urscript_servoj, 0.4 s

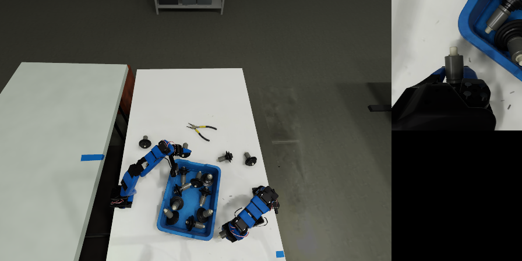R joints -37 8 -7 78 -104, -149 -127 88, -14 16 -98, 91 41 -7, 25. L joints -38 35 -59 92 -31, 176 68 125, 24 -30 -92, -1 95 -31, 62. Camera -183 9 954, 50 -2 -86, 1 -100 2
servoj([-0.6519, 0.1379, -0.1294, 1.3596, -1.8123]) # right
rq_move(199) # right
servoj([-0.6609, 0.6045, -1.0223, 1.6127, -0.5488]) # left
rq_move(117) # left

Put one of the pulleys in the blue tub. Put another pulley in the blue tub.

servoj([-0.6433, 0.1078, -0.1259, 1.3551, -1.7948]) # right
rq_move(237) # right
servoj([-0.6583, 0.6096, -1.0171, 1.6165, -0.5456]) # left
rq_move(177) # left
